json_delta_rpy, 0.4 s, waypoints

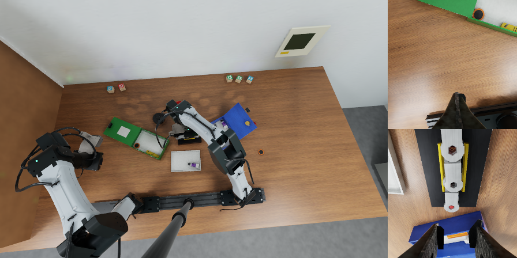R 334 -46 92, 1 -25 -97, 100 2 0, 37. L 200 362 214, 20 -4 -98, -20 -98 0, 0. Camera 55 -27 896, 34 -2 -94, -8 -100 -1

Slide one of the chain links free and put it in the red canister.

{"right": {"position": {"x": -4.8, "y": 2.7, "z": -6.5}, "rotation": {"roll": -0.9, "pitch": 0.6, "yaw": 0.9}, "grip": 0.36}}
